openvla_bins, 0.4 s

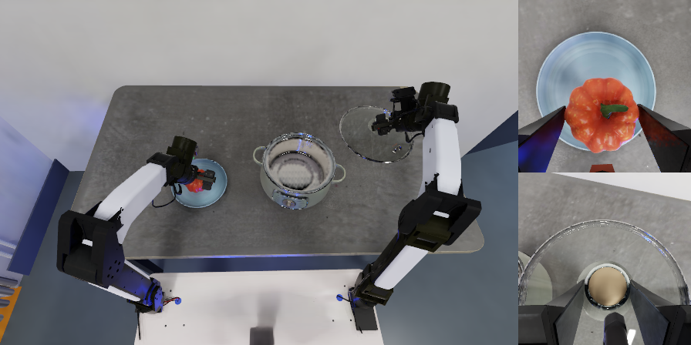R 381 -152 844, -19 -12 97, 96 -21 16, 46. L -207 20 884, 6 14 99, 97 21 -9, 76. Camera 876, 2 -51 -86

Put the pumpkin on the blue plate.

128 128 128 128 128 128 0 121 131 132 128 128 128 102
